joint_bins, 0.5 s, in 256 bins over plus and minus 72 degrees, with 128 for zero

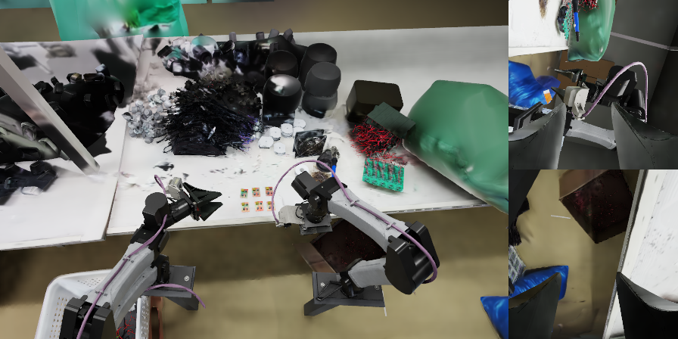R joints 38 79 55 -65 1 -61, 182 -212 101, 1 -1 -100, 99 15 1, 54. L joints -13 38 10 18 36 -96, 210 130 200, 65 -75 -14, 24 2 97, 45. Camera -173 14 1003, 53 0 -85, 4 -100 2

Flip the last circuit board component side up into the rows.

128 128 128 128 128 128 158 128 128 128 128 128 128 131
